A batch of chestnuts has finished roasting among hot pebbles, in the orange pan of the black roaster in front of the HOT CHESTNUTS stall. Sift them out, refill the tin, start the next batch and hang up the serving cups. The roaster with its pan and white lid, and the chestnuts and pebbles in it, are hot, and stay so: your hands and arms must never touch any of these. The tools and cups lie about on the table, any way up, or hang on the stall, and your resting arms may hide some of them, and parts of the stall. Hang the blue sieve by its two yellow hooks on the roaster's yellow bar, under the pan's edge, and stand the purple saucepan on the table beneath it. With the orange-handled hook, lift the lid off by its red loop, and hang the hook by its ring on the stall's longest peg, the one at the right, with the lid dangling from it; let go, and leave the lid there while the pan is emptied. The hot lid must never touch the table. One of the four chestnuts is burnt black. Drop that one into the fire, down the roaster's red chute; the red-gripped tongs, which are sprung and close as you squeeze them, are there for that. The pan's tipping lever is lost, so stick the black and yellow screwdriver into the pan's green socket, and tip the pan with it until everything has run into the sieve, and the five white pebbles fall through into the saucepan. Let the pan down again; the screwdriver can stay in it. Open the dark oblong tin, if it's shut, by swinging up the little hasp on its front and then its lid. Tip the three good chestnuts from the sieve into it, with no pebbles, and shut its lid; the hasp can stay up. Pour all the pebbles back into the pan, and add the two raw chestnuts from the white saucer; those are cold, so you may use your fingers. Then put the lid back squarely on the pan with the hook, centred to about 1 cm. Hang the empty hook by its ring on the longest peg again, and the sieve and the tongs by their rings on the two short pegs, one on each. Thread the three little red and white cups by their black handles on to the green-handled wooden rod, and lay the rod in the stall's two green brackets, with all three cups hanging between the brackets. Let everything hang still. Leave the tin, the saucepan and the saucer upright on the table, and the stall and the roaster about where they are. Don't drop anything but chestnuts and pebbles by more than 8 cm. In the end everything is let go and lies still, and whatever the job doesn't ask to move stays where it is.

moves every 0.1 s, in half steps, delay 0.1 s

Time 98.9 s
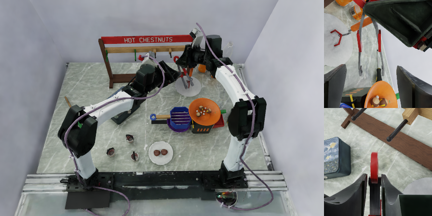C558 R522669421427542555568536563014 L517672404558523578555419483059

L543524532499492502500
L530508523502492501500
L521496524504492498500
L516492522504492498500
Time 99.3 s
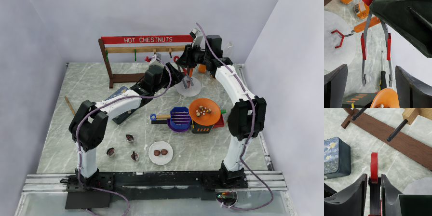C558 R522669421427542555568536563014 L523678408557526578558420485057

L517494526503494497500
L521498524503494497500
L518500519
L514496512
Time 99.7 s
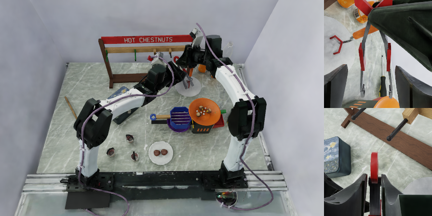C558 R523669421428542554569536563014 L526680412555526579558420486057

L512490511
L511486512
L514488515
L515492513
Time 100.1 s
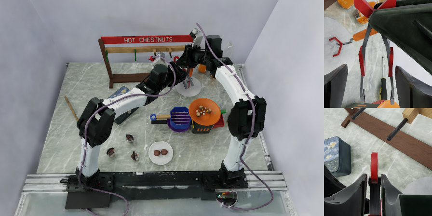C558 R523669421428543554569536563014 L528680413555526579558419486057

L512494511
L508492507
L505488504
L502484504
